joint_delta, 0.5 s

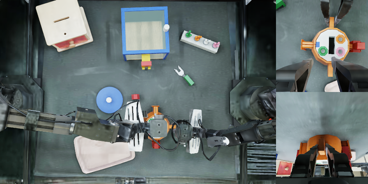R joints 29 -6 58 -86 22 114, -93 -144 46, 6 65 -76, -100 10 0, 12. L joints -10 15 6 10 41 -20, -71 -35 121, 2 -47 -88, -100 -6 1, 32. Camera 0 -2 870, 5 0 -100, 1 -100 0

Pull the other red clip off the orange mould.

R500500500500500500488 L397583415622454338501
